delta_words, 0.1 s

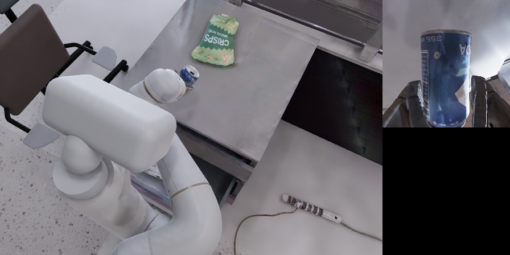R -30 846 566, 24 75 62, -69 -32 65, 61. Camera 970, 0 91 42, 100 0 0

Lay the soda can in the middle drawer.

R right 8 up 1 near 37 tipnear 2 cw 3 tipleft 3 close 11
